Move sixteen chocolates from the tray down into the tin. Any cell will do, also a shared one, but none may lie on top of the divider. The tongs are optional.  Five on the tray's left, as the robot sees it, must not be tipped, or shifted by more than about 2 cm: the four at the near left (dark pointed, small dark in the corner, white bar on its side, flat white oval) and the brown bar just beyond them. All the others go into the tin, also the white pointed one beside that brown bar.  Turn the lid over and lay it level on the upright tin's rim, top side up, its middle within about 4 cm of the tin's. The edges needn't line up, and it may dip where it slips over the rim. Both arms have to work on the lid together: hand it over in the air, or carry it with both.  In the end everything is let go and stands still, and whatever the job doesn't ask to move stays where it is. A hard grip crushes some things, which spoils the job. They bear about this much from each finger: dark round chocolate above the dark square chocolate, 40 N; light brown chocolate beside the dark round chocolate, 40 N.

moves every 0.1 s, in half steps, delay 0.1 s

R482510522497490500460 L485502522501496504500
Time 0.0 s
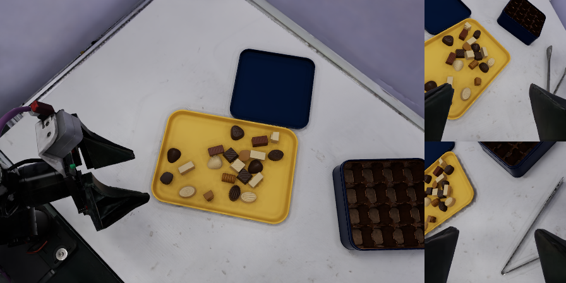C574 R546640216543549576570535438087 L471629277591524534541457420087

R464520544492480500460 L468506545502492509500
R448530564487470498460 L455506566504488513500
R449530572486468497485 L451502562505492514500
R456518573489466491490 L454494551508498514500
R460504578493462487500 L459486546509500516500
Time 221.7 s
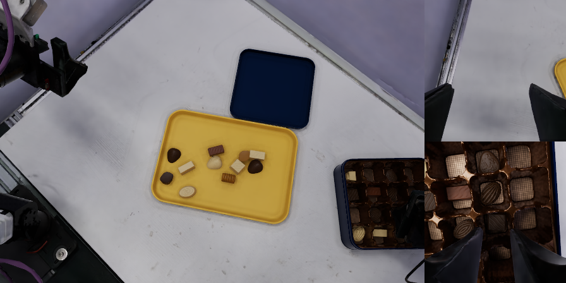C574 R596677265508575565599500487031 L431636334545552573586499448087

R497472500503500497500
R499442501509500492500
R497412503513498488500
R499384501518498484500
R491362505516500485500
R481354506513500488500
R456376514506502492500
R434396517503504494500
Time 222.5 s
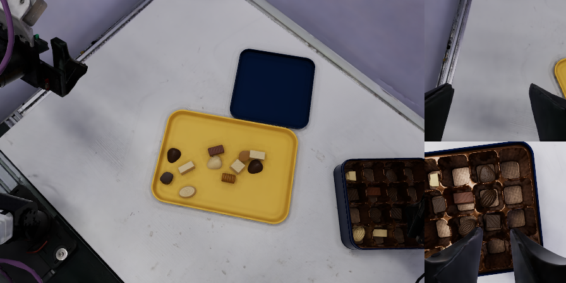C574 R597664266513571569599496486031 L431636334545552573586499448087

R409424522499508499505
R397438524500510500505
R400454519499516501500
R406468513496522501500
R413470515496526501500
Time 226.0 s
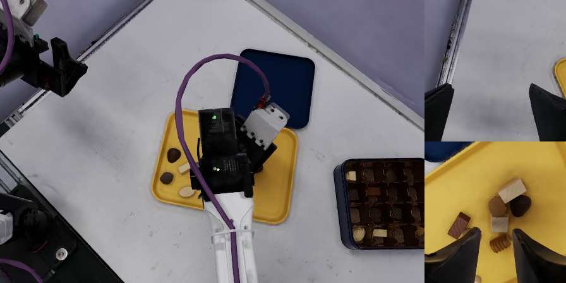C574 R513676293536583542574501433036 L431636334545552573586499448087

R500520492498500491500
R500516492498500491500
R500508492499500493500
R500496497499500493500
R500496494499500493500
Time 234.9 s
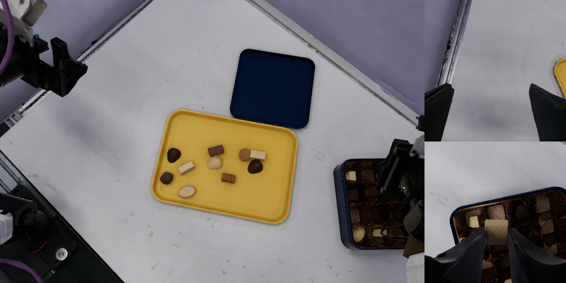C574 R584663285515573567598498480025 L431636334545552573586499448087

R499524520511484503500
R501534516510488505500
R502534511508490506500
R502526511508492506500
R501522513507492505500
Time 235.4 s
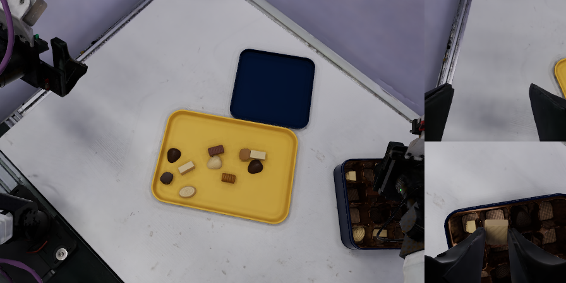C574 R585668286513571569599498484025 L431636334545552573586499448087

R499520514508492503500
R498518513507492505500
R497520511507492505500
R497520511507492505500
R497518511507492505500
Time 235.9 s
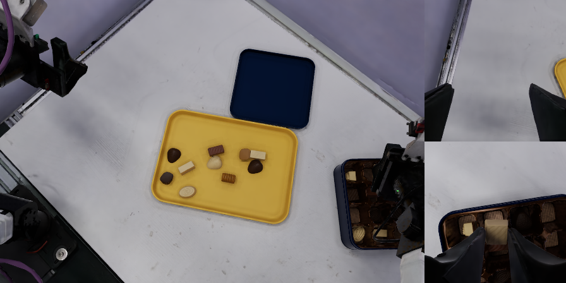C574 R585671286513571569599497485025 L431636334545552573586499448087

R497518511507492505500
R497512511507494505500
R497510511508494506500
R495506510505494506500
R497504511505494506500
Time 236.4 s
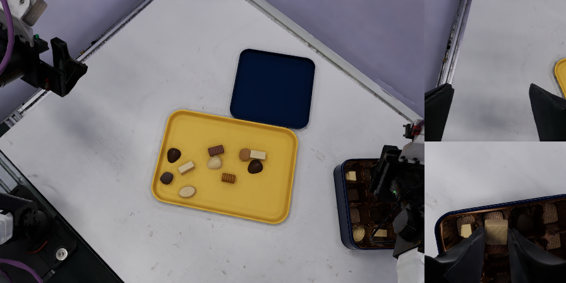C574 R585673286513571570599497485025 L431636334545552573586499448087

R497502511505494506500
R497502511505494506500
R497500511507494507500
R497500511508494506500
R498498510507494505500
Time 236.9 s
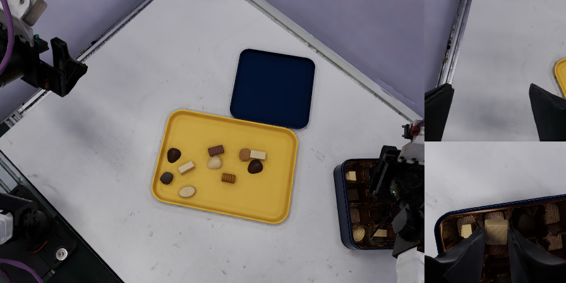C574 R585674286512571570599498485025 L431636334545552573586499448087

R500494508507494505500
R500494508506496503500
R500494508506496503500
R500496508506496503500
R500496508506496503500
R500496508506496503500
R500496508506496503500
R500496508506496503500
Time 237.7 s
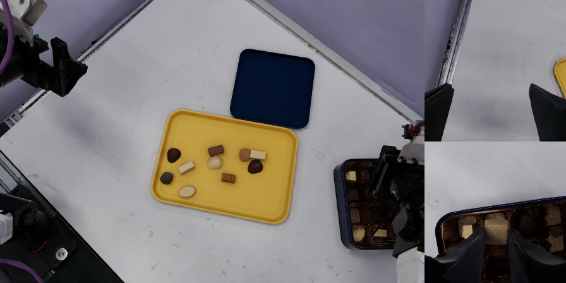C574 R585674286511570570599499486025 L431636334545552573586499448087

R501496507506496503500
R503496506
R501494504
R501492504
R500492506
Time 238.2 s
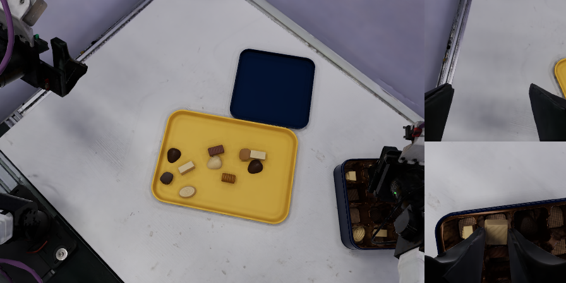C574 R585675287509570571599501487025 L431636334545552573586499448087

R500492506
R500492503
R500492503
R500496503
R499500501
R499504501
R497508500
R496514498
R494516497
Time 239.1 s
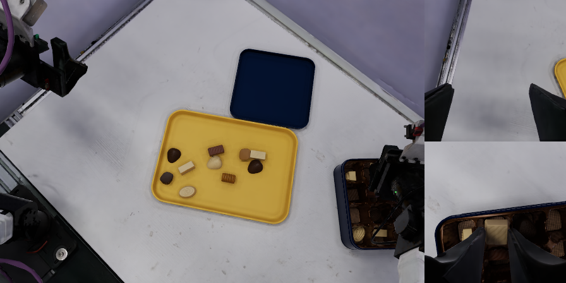C574 R585675287509568572599500487025 L431636334545552573586499448087

R494516497
R494514497
R494514497
R494514497
R493514495
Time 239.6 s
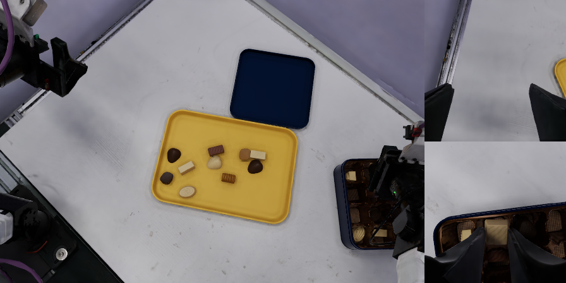C574 R585675288509568573599500487025 L431636334545552573586499448087

R495514494
R493514495
R493514495
R495514494
R495514494
R493514495
R493514495
R495514494
R495514494
R495514494
R495514494
R493514495
R495514494
R495514494
R493514493
R493514493
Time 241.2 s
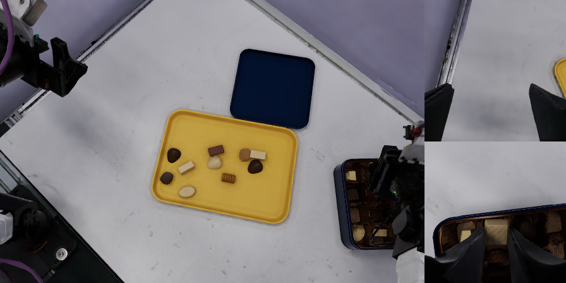C574 R585675288509567573599500488025 L431636334545552573586499448087

R493514493
R493514493
R493514493
R493514493
R493514493
R493514493
R493514493
R493512493
R495512491
R495512491
R495512491
R495512491494500503500
R495512491494500503500
R495512491494500503500
R495512491494500503500
R495512491494500503500
R495512491494500503500
R495512491
R495512491
R495512491
R495512491
R495512491496502501514
